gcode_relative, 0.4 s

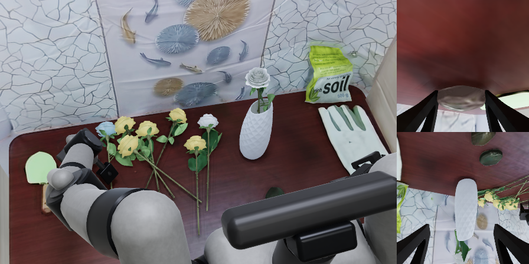R 237 -284 192, 63 29 -72, -41 91 0, 69. L 561 296 15, 38 33 -86, -64 77 1, 50. Camera -166 165 1138, 53 -15 -83, -28 -96 0

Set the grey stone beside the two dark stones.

T1 G91 G1 X0.0 Y0.0 Z0.0 A0.0 B0.0 C0.0 S70.0
T2 G91 G1 X-12.7 Y-16.2 Z55.9 A-0.3 B0.2 C-0.4 S43.5
